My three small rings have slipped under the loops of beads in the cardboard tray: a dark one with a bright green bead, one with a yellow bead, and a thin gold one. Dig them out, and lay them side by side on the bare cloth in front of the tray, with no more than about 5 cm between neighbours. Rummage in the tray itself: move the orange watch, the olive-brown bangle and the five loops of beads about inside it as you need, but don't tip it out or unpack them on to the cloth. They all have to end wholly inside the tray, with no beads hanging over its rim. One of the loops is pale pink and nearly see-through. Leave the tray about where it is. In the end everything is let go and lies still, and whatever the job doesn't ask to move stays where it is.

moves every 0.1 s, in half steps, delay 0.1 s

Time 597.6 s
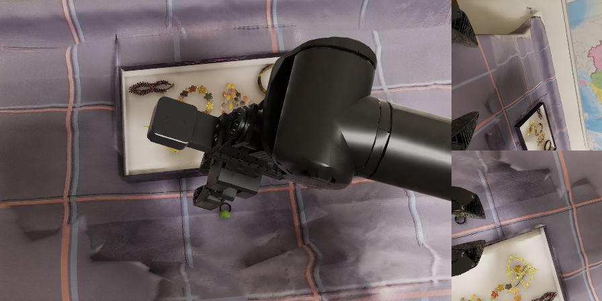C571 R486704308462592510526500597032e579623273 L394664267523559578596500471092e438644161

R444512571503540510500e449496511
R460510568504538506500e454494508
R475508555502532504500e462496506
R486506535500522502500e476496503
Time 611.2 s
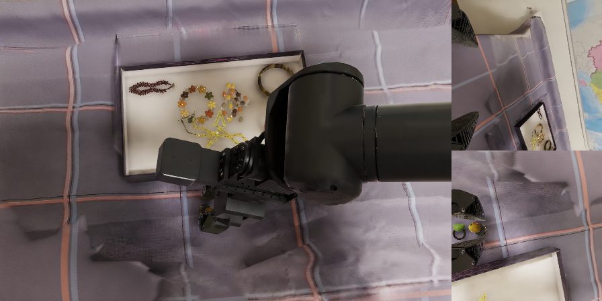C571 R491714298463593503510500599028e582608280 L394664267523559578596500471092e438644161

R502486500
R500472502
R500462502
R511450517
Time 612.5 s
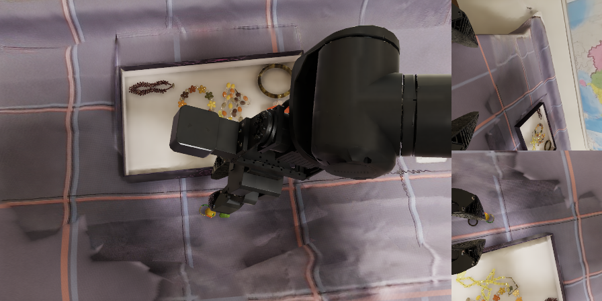C571 R497702306459591506515500599029e591601280 L394664267523559578596500471092e438644161

R665510637505544512500e601492449
R585508557504520504500e548496473
R516504505
R494502494
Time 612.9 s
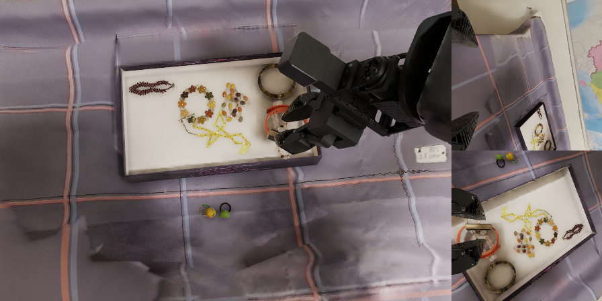C571 R521703327456588518537499593029e606600273 L394664267523559578596500471092e438644161

R496502498
hold
hold
hold
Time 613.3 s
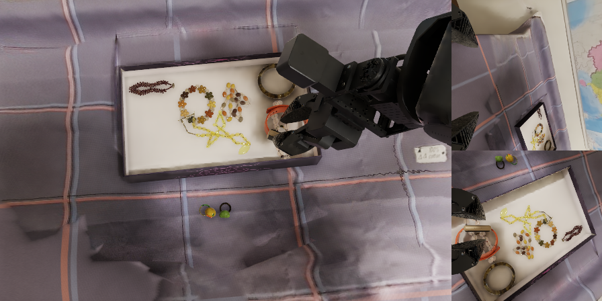C571 R521703326455588518537500593029e606600273 L394664267523559578596500471092e438644161

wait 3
R500510500
R500520500500496502500
R502526496
R504528496498496500500
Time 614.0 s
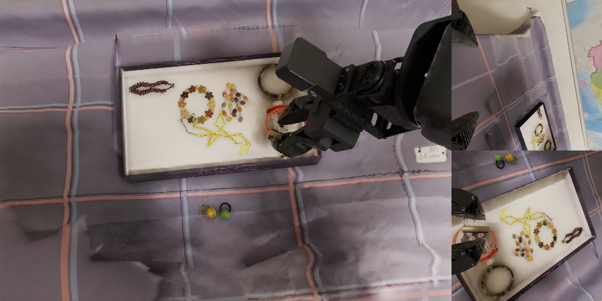C571 R520706326454587517535500594029e606601273 L394664267523559578596500471092e438644161

R500524498
R500520500
R502514498
R502510498
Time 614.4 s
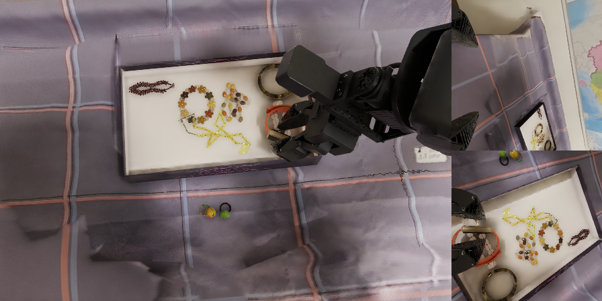C571 R520710326454587516534501594029e604603273 L394664267523559578596500471092e438644161

R502504500500500500472
R500502500500500500472
R500500500500500500480
R500500500500500500493
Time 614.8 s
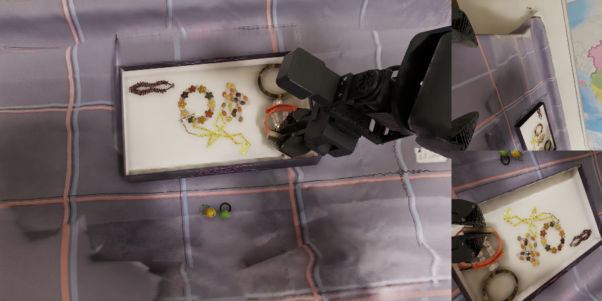C571 R520711326454587516534501594009e604604273 L394664267523559578596500471092e438644161

R500500502500500500493
R500500502500500500493
R500486500
R500472500
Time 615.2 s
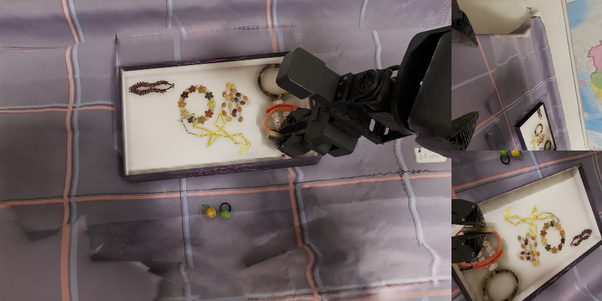C571 R521711326454587516534501594009e604603273 L394664267523559578596500471092e438644161

R492448504
R486432507
R486452507
R495480510
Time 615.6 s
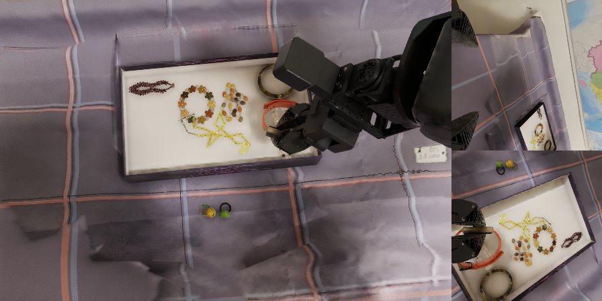C571 R518701326454587516534501594009e606600273 L394664267523559578596500471092e438644161

R504498502
R504498502
R504498502
R504498502
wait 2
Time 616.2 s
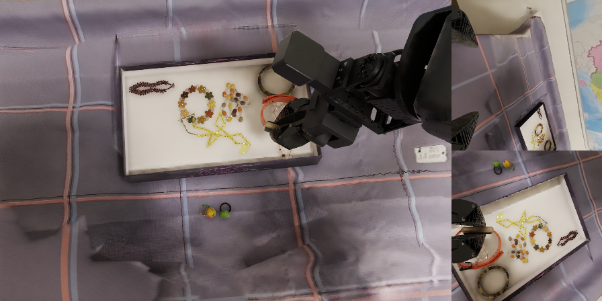C571 R519701326454587516534501594009e606599274 L394664267523559578596500471092e438644161

R488502503500498498493e490504505
R455512510502492498493e461518518
R405520513504484498493e424534530
R370528505502482498493e394550532
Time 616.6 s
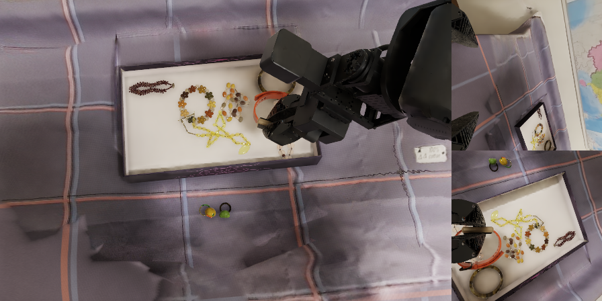C571 R511703328455588515529498596009e597602276 L394664267523559578596500471092e438644161

R342528494502482500493e374558525
R335526479500484502493e369558511
R344524464496486504493e376552499
R374518461494492504493e398540491
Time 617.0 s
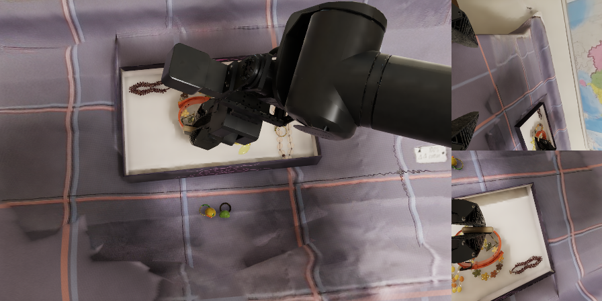C571 R480708325453588510517498599009e576611280 L394664267523559578596500471092e438644161

R422512470496496502493e436524491
R469506486e474510495
R496502498
hold
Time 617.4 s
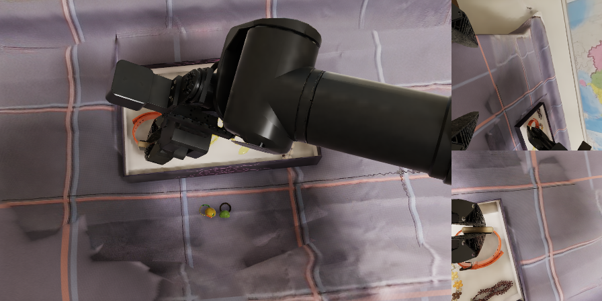C571 R470709321452588508515499599009e565615279 L394664267523559578596500471092e438644161

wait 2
R498508500498500502493
R498514500
R500514500
R496510496
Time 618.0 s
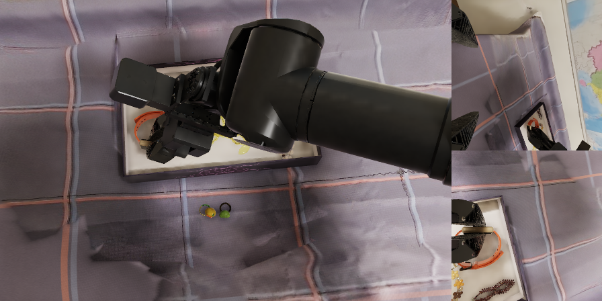C571 R470710322452587507515500599009e565616279 L394664267523559578596500471092e438644161

R496508496
R496506496500500500519
R498502496500500500519
R498500498500500500516
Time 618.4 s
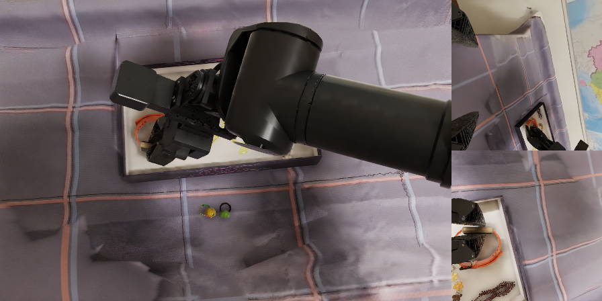C571 R470711322452587507515500599020e564616278 L394664267523559578596500471092e438644161

R498498498498500500506
R498494498
R498486500
R496470502
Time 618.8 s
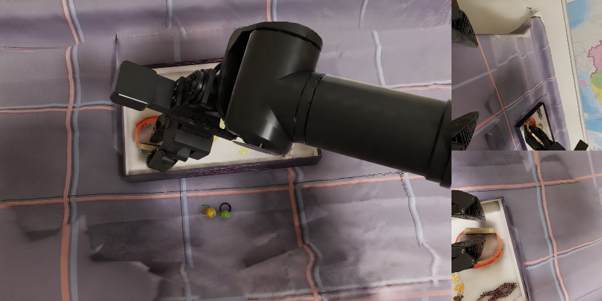C571 R470711321452588506515501599026e565616279 L394664267523559578596500471092e438644161

R498460504
R498472506
R498488504
hold
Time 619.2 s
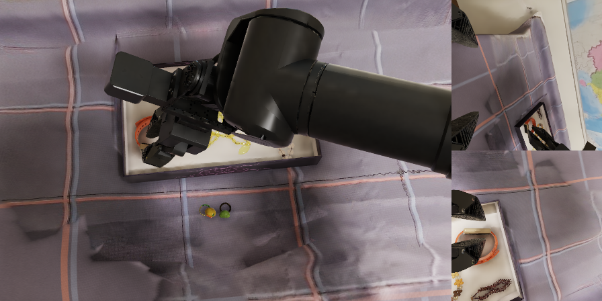C571 R470706321452587506515501599026e566614280 L394664267523559578596500471092e438644161

hold
R500498502502502502500e504500500
R502496508502506504500e510498501
R503496514502512506500e514498501
R505492524502520508500e518496501
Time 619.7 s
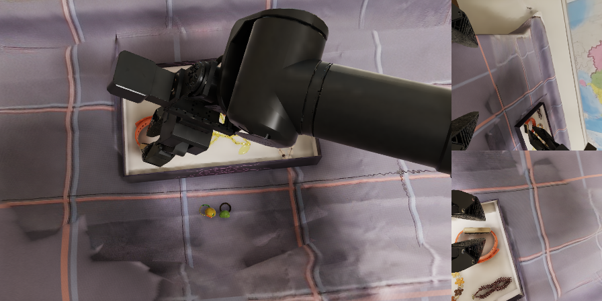C571 R470705323450586510520501598026e568614280 L394664267523559578596500471092e438644161

R510490529501526510500e524496501
R518488537501532510500e530494502
R530490544501540510500e534494500
R541490550500546508500e536494500
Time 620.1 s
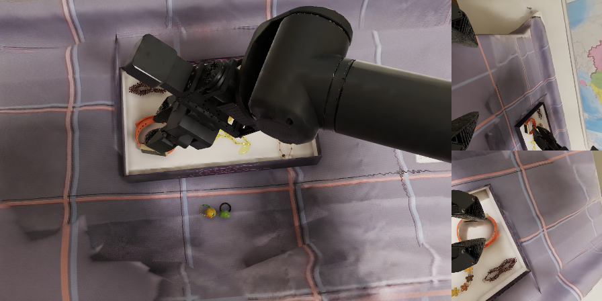C571 R473703330447582522543503590026e573613280 L394664267523559578596500471092e438644161

R559494551498550504500e538492498
R573494552496554502500e540492498
R586500547494556500500e540490496
R598506539492556496500e540490496
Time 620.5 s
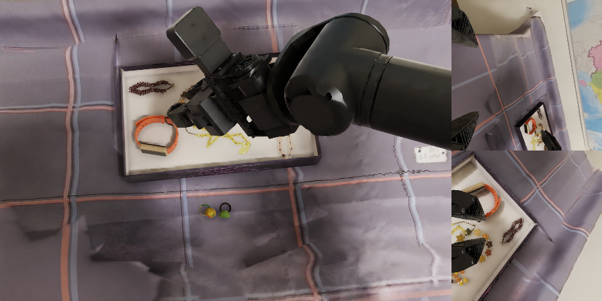C571 R487702341458582539574506567026e581612279 L394664267523559578596500471092e438644161

R607510526489554489500e536492494
R609510516487550487500e534492494
R604510506487546489500e532492494
R594510497487542489500e528492494
